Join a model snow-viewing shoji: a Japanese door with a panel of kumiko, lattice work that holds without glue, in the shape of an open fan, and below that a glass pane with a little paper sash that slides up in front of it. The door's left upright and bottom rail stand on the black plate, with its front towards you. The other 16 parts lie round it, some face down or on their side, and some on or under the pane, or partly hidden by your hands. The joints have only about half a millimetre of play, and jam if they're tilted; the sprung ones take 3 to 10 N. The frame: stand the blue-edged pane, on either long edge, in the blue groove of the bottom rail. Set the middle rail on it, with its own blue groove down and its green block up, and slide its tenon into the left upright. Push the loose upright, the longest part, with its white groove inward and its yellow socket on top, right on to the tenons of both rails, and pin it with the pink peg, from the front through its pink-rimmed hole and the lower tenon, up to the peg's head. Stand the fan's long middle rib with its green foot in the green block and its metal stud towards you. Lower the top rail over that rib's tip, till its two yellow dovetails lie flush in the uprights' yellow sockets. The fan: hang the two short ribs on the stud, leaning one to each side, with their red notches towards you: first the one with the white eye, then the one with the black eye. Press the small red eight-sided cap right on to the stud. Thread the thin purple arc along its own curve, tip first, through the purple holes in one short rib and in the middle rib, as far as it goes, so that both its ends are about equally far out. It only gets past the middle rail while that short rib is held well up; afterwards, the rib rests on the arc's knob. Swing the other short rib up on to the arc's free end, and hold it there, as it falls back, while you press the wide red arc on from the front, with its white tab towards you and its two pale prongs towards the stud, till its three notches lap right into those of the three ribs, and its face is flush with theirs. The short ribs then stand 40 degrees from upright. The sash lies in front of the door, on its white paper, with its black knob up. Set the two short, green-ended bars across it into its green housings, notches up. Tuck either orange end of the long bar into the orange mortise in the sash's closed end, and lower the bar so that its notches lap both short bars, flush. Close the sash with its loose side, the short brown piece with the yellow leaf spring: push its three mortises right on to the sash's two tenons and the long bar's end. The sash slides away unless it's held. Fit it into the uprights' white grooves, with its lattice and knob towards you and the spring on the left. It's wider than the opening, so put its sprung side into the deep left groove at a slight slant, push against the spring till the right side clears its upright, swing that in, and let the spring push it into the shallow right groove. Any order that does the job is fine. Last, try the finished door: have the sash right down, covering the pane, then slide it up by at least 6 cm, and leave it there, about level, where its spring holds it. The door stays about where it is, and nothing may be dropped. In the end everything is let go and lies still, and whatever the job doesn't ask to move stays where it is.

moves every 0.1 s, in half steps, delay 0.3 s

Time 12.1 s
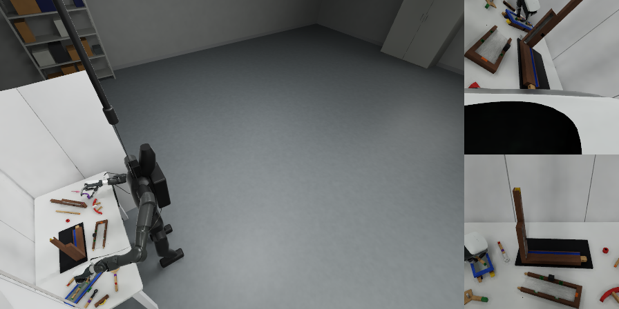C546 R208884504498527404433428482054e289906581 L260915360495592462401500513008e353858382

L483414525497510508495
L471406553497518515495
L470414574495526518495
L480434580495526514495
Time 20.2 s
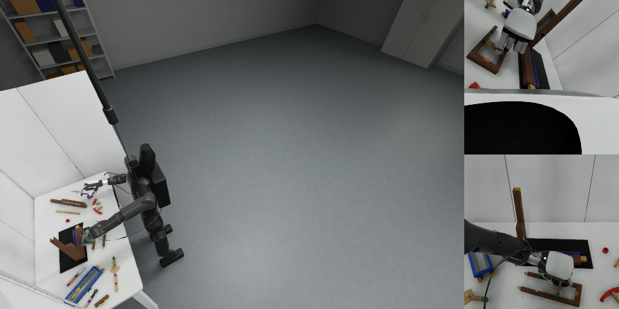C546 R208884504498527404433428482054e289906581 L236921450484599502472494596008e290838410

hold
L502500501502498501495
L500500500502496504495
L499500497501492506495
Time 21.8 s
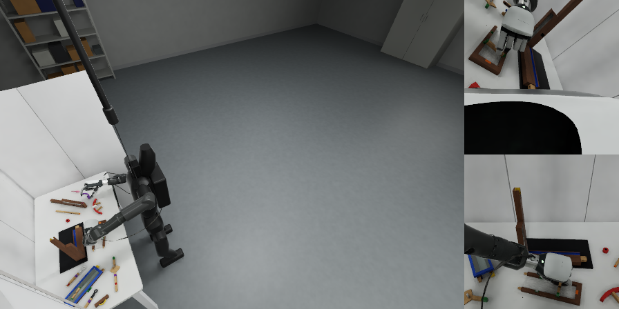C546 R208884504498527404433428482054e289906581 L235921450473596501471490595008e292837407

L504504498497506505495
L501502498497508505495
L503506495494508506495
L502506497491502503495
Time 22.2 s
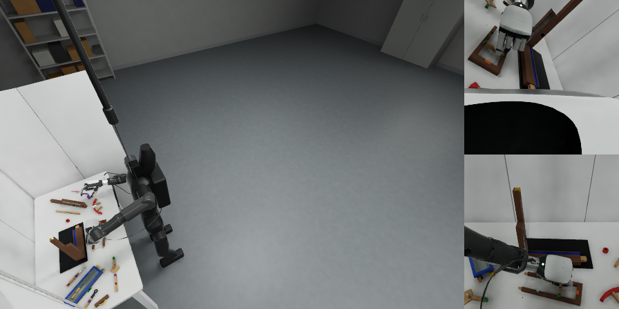C546 R208884504498527404433428482054e289906581 L235921450470595500469490595008e293837406

L500504500490498501495
L500506500488496499495e502494497
L503508499486496500495e503496495
L504510498493498500495
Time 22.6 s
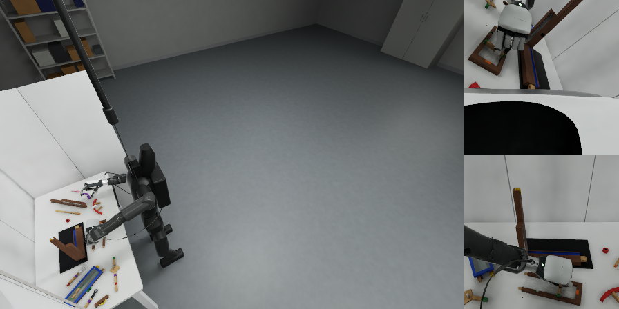C546 R208884504498527404433428482054e289906581 L235921450467594497471493596008e293836406

L507512497
L506512499
L506510499
L507510500
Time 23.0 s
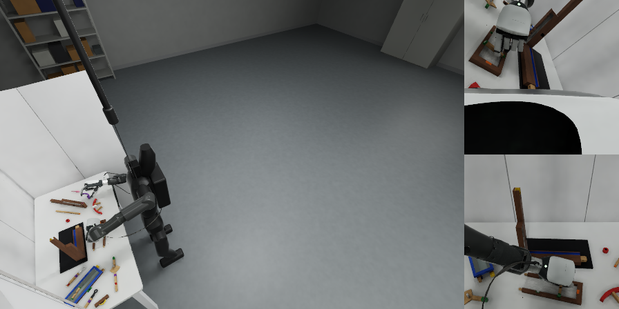C546 R208884504498527404433428482054e289906581 L235921450467594492469498595008e293836406

L506510499
L507510497
L506510499
L503504499
L504504498
L504504498
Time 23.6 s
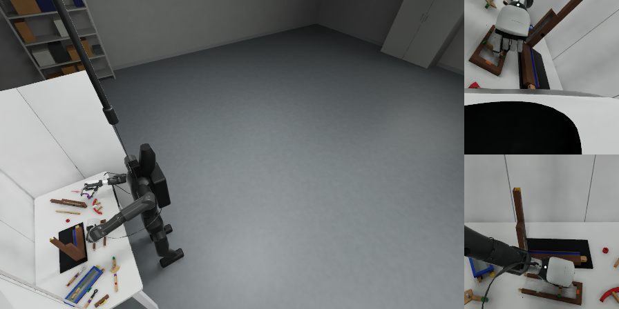C546 R208884504498527404433428482054e289906581 L235922450468594492470498595008e293836406

L504504498
L504504498
L503504499
L503504499
L501504498
L501504498
hold
L503504499498502499514
L503504499498502499505
L503504499
hold
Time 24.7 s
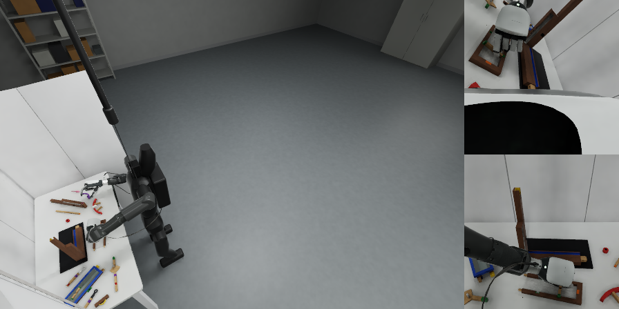C546 R208884504498527404433428482054e289906581 L235922450467594492470498595008e293836406

hold
hold
L498492499502498501517
L498486499502496501517
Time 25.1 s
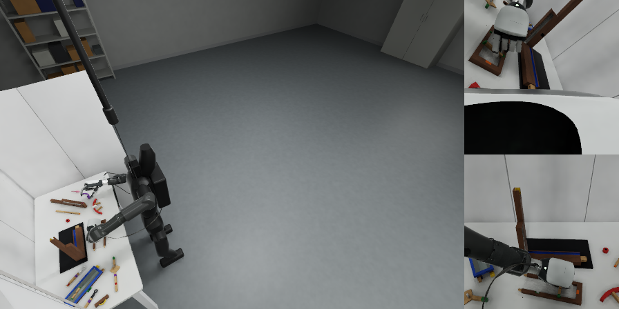C546 R208884504498527404433428482054e289906581 L236923450468594491470499595010e293836406

L496488495501496503510
L496492495499498502505
L497482498
L498470499
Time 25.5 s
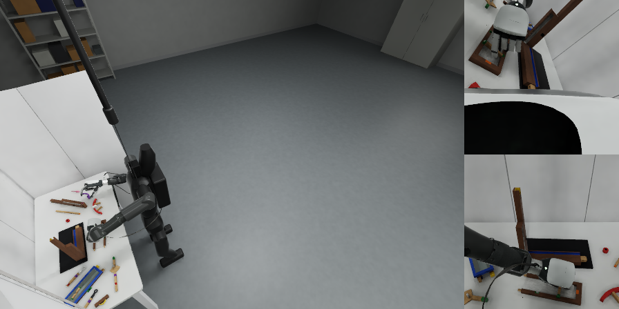C546 R208884504498527404433428482054e289906581 L236922451468594491470499595018e293836406

L503450502
L507432504504498505500
L494442501503498507500
L487462498502498508500
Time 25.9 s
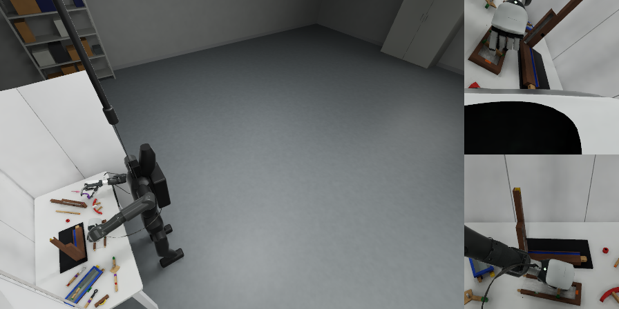C546 R208884504498527404433428482054e289906581 L239921451471595490470501595019e294833405

L484478499503498507500
L486482500501498506500
L486484503
L486484503
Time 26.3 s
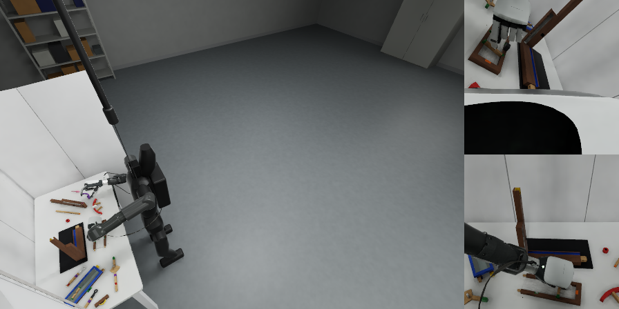C546 R208884504498527404433428482054e289906581 L241916450470595490470500595019e295829403

L489486502
L494492501
L496496499
hold
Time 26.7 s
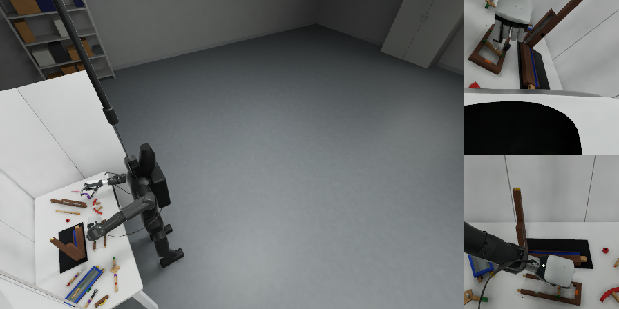C546 R208884504498527404433428482054e289906581 L239915451469594490470500595019e295828403

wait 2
L499474504514498505505
L497448508525494510505
L500436500531490511507
L506440492531488511507
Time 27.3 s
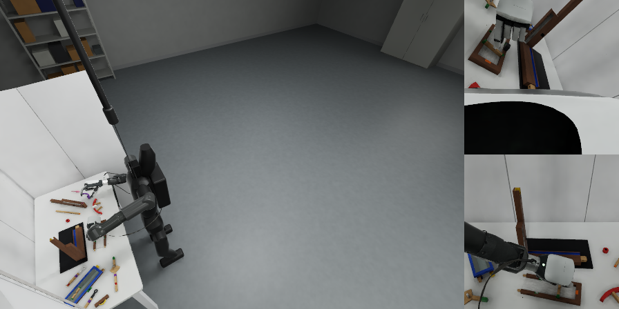C546 R208884504498527404433428482054e289906581 L239913451467594493469497595019e297828402

R509502472503490499500 L514448483530484508508
R516504444503482499500 L517456478529484507507
R512504450503484499500 L514476483519488503505
R516500448504484501500 L513484480517488504507e539520471
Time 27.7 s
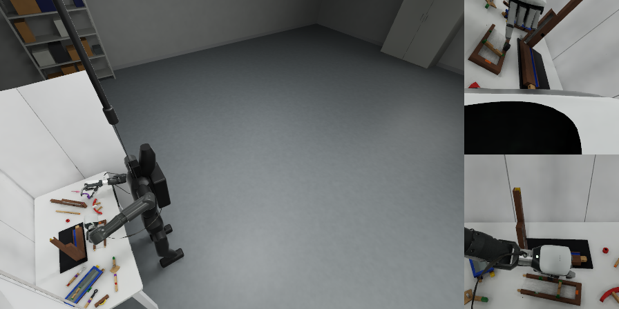C546 R208884503499527404433428481053e288906580 L238900452459591510464474590024e303827396

R521500437506480502500 L516482480519488503507
R524498429507476504500 L517482478521488502505
R525498430507476504495 L520486470521484502506
R528498430508476506495 L523486470521482502506
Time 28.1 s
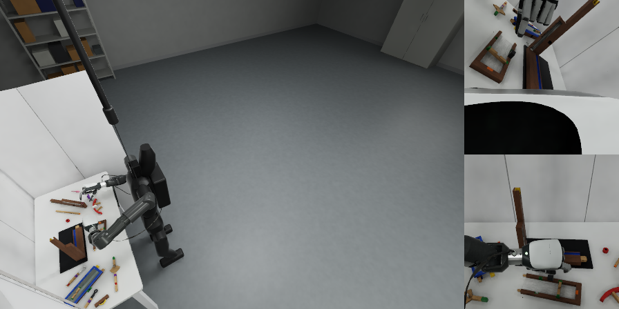C546 R212885492510530405436429471053e282906577 L240893449454587519459461582028e310829391

R528498437508478506500 L523490472519484501505
R531498436510476507500 L524494468519484501506e554530474
R535498434510474507500 L526494465522482500506e561536474
R530498445507478507500 L527502467518482498505
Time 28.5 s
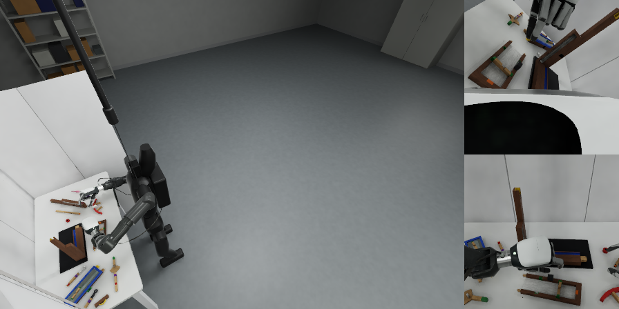C546 R217885480524535409443429458051e275906573 L243890444451584525451450572030e318832386

R530500448510478509500 L531506465519482496507
R537504441515474510500 L533504462523478498507
R530502455510480507500 L526504469517484500505
R531502458510480509494 L530508470517482497506e559536487
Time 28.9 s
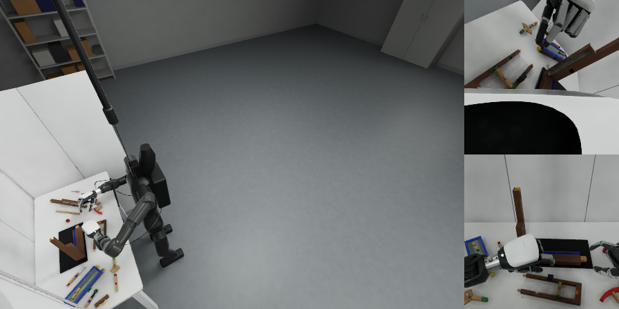C546 R222885469535542416454430446051e268905568 L247888439447580530445441559033e327837382

R537508452515476510494 L532504466524478497506e568542488
R546512446520472513500 L541510458527474496507
R544510450518472517500 L543520454526474493506
R539514456519474518500e442466475 L540514459528474495507
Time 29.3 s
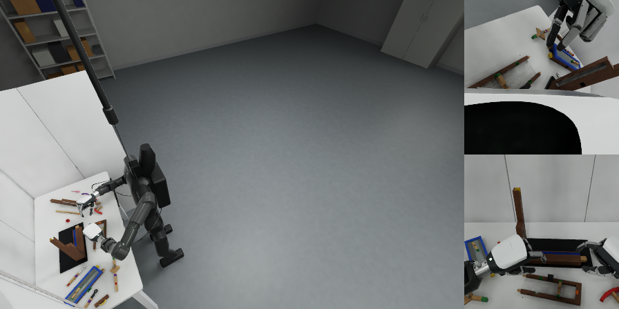C546 R229886460545551427467434433045e261902563 L250885433442574533439433543037e336841380

R537518462520476516500e440462479 L536508461528474497506e571544502
R533520469524476518494 L535508463527476499507e574548504
R530524474524476518494 L537516462528476497506
R522524478523478520500 L536520464528474497505
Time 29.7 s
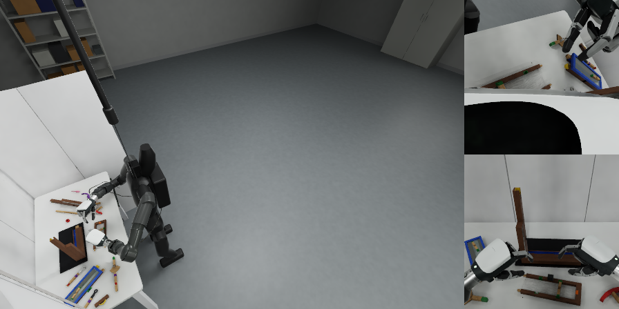C546 R238889452551564443486440421045e252897558 L256886425437569536433428519040e347847379

R520526482523480520500 L534510467527476499500
R513528487524482521495e451454479 L529504464526476501500e562542515
R510530492524482521495e449448483 L528502461525474502500e566548520
R501532498525484524500 L534510460526474501500
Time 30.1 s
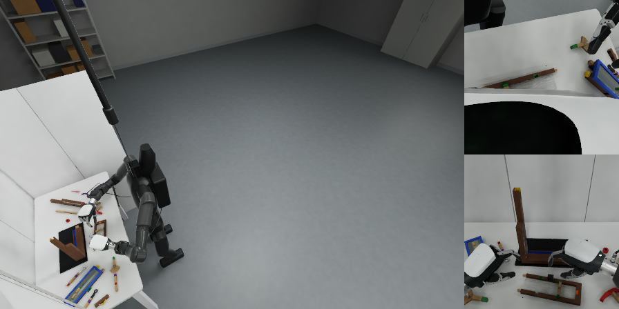C546 R242894448549578461505453412040e243891553 L261887417430562536432427494043e358854380

R496532502525484524500 L535518463527474499500
R491532506525486524500 L534508457525472502500e555540525
R484532509525488524500e461446483 L533500455523472506500e559544530
R479532510523490523500e461442486 L540508455522474503500
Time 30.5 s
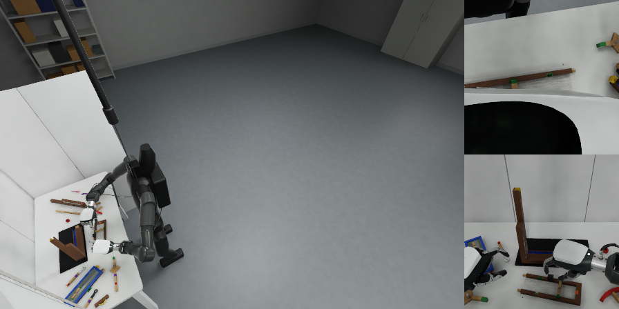C546 R244900447540589480521470407036e236883549 L266886409423554533437428470043e367860383

R478528512520492521500 L540516462519476501500
R480522508516494516500 L535508470513482502500e545526526
R488516507510496509500 L521504483506490502500e538528526
R489516505507498507500e483470496 L522510488506492499500
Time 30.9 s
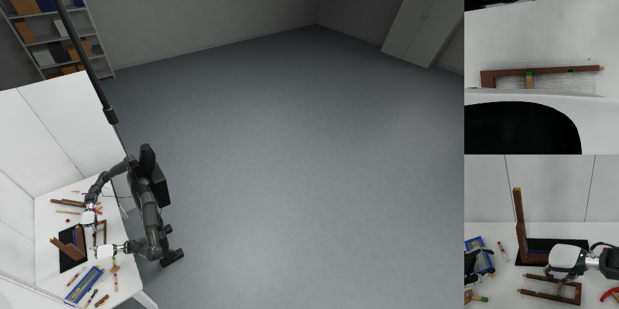C546 R241906449528596497531488406036e230875546 L271884400415547525448431450043e375865387

R492520504506498506500e482468498 L520514492507492497500
R490518508506498506500 L519506489504494498500
R491516506506498506500 L515502488503494499500e529520525
R493514503504498505500 L515500488e531526528
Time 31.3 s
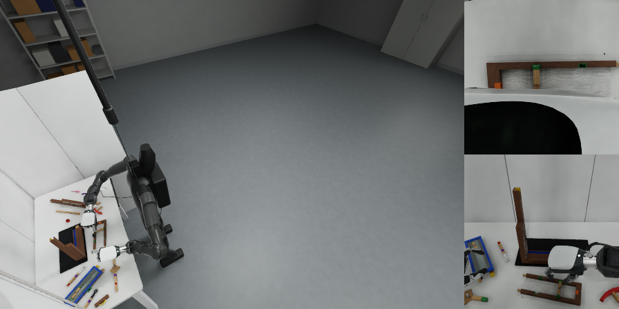C546 R239910450522597503533495406036e228871545 L275884396413545520452432445043e381868390

R493514503505500503500 L517508492504494498500
R496512502503500502500e489478495 L517516497507496497500
R497512501502498504500e487474494 L512506496503496499500
R496508502 L507504497e513516516
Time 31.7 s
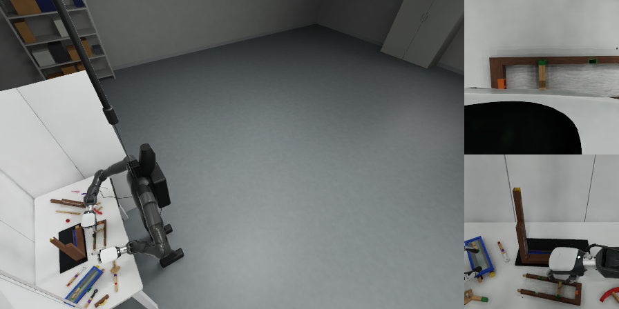C546 R237912451520598505533499406035e226868545 L277882392412545517455432443043e385870393

R496504502 L503504502e512514515
L504508505
L504508505
L502504504
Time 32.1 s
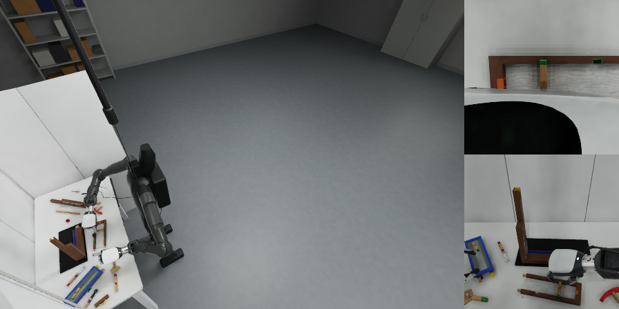C546 R237914451518598507535500406035e225866544 L278882391411544515456432442043e387871395

L499504504
L499502504
hold
hold
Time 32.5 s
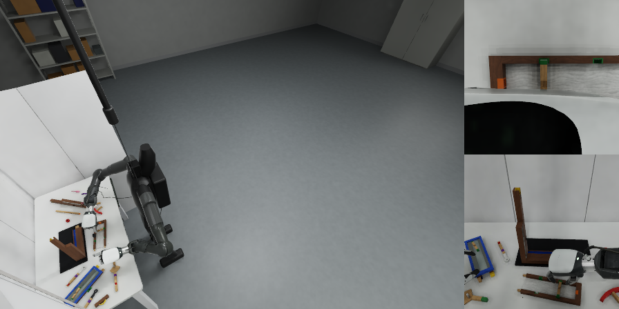C546 R237914451518598507535500406035e225866544 L279883391412544515456432441043e387872395

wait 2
R503514499
R504526498
R506532499
R510532499
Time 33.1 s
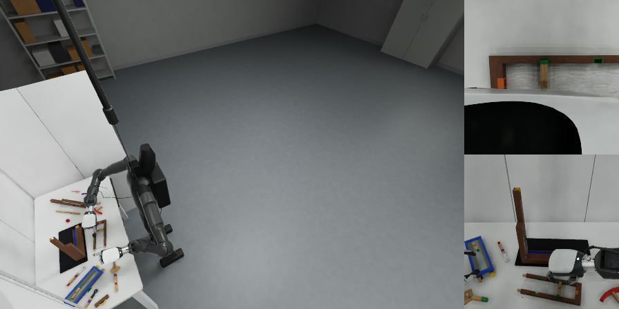C546 R237914451517598506535500406035e225866544 L279883392412544515456432441043e387872395

R510522499e497494493
R506518499e494490494
R503516499
R498508499
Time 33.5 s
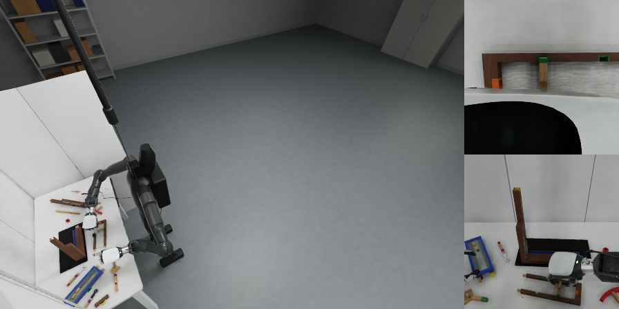C546 R237919451518598506534500406035e226867544 L279883392412544515456432441043e387872395

R501510498500500500486
R502514497500500500486
R502516497500500500494
R504510498e497492493
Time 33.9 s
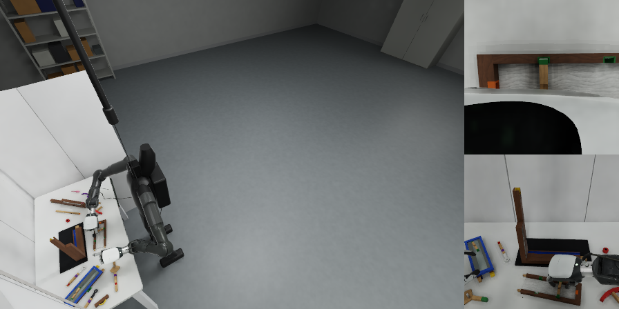C546 R237921451518598507534500406027e226867543 L279883392412544515456432441043e387872395

R506506499e496490495
R504502501
R504502501
R504502501501498498481
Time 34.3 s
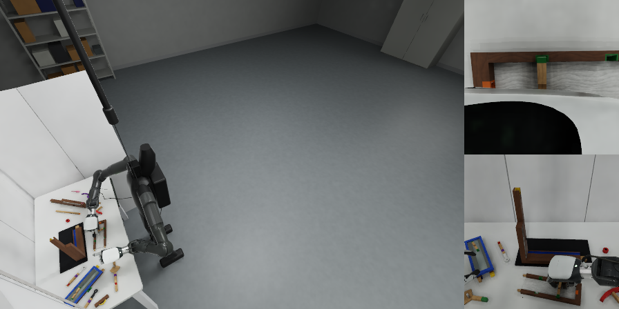C546 R237923450517598506534500406021e226867542 L279883392412544515456432441043e387872395

R503500499501498498481
R502502501500500500495
R501500498500500500495
R502500501500500500495
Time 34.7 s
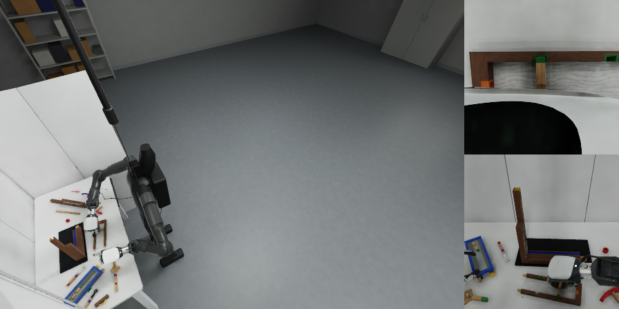C546 R237923450518598507534500406008e225866542 L279883392412544515456432441043e387872395

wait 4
R500484500
R498468499
R492436502503502502495
R481408504508504506495
R475418512517502511495
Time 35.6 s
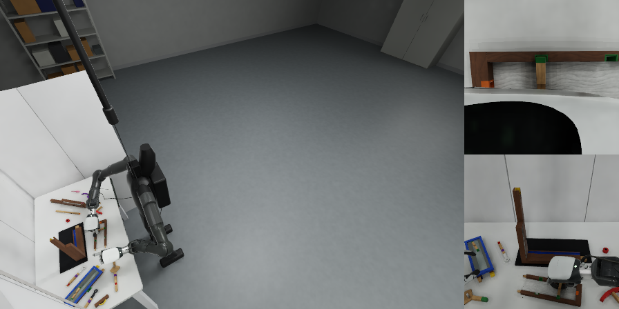C546 R238922451518598508535501406008e225864542 L279883392412544515456432441043e387872395

R475444522526498515495
R482486517532494514495
R488514504533490512495
R502526487523490508495
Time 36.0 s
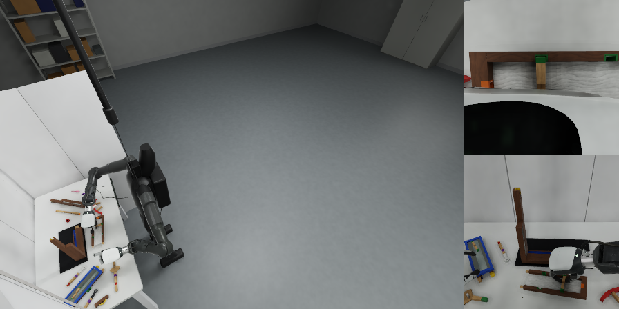C546 R235910455514597521532516407008e222855539 L279883392412544515456432441043e387872395

R510520478512494503495
R512514479506496502495e504486462
R508512484504496501495e504484469
R506510487504496501495
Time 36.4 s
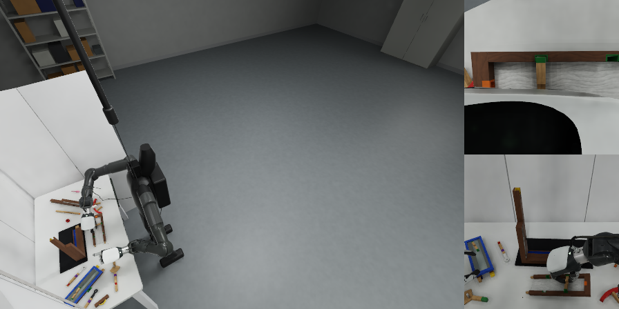C546 R235914454507593537536532413008e221850531 L279883392412544515456432441043e387872395

R504512491
R507514493504496501495
R509516494506496499495
R509514494506496499495e504490476
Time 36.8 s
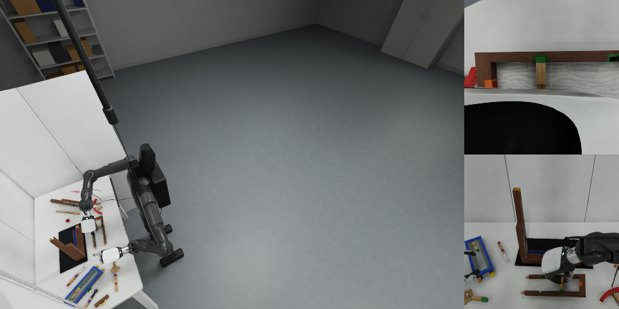C546 R235915451506592539537534414008e222848526 L279883392412544515456432441043e387872395

R507510497e502488482
R503508502
R502508504
R504508505
